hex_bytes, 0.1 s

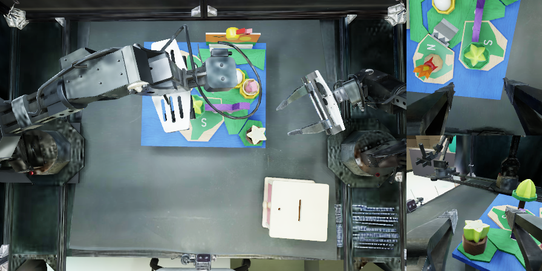R 181 651 70, -90 -9 -44, -43 -7 90, 56. L -50 552 111, 22 97 4, 15 0 -99, 56. Camera 861, -2 100 5, 100 2 0

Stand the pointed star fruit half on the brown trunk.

8047FC8038008008000B57FF7FE8088008008000D8
